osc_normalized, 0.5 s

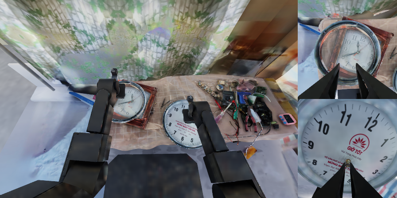R 443 -198 44, 1 0 -100, 1 -100 0, 12. L 566 184 138, 36 -1 -93, 0 -100 1, 41. Base. Camera 216 26 686, 50 -1 -87, -1 -100 0

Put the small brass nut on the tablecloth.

[-0.045, 0.194, 0.165, -0.028, -0.189, -0.014, 0.87, 0.000, 0.000, 0.000, 0.000, 0.000, 0.000, 0.17, 0.000, 0.000, 0.000]
